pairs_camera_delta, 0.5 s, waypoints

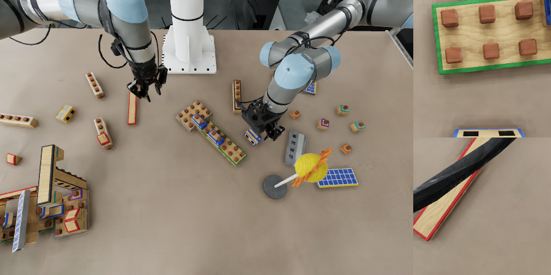R -187 -149 667, -5 44 90, 73 -60 33, 43. L 194 -26 720, -6 43 90, -60 -73 31, 82. Camera 697, 5 -43 -90

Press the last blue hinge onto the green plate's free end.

R: position x=+0 y=+0 z=+0 rotation rx=+0.1 ry=+0.0 rz=+0.1 grip=-1 | L: position x=-9 y=+30 z=+55 rotation rx=+0.0 ry=+0.1 rz=+0.1 grip=-1
